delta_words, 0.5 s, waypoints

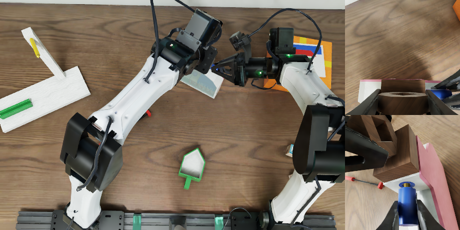R 140 739 400, -88 42 21, 42 50 76, 16. L 91 693 424, 30 78 54, 87 0 -50, 40. Camera 892, 2 95 33, 100 -2 0

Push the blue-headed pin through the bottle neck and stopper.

R left 9 away 6 tipaway 0 close 16 L close 40
